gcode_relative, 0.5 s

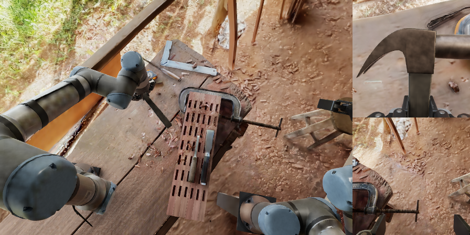R 376 -460 413, 45 0 -89, -1 -100 -1, 87. L 430 189 82, 0 0 -100, 76 -65 0, 28. Camera 80 -26 1013, 28 5 -96, 18 -98 0

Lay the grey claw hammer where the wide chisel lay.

T1 G91 G1 X0.0 Y0.0 Z0.0 A0.0 B0.0 C0.0 S87.6
T2 G91 G1 X-103.5 Y-71.0 Z-40.4 A0.0 B0.2 C-21.4 S0.0
